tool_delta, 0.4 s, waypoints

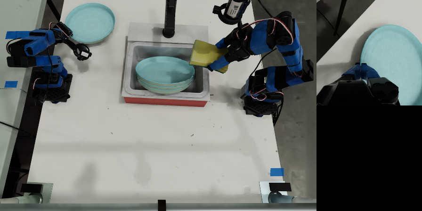R 147 446 293, -62 77 15, 24 0 97, 43. L -304 630 503, 3 77 63, 75 -44 49, 3. Camera 669, 1 94 34, 100 -1 0

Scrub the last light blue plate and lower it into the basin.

R500500500500500500498 L498540450493493506497
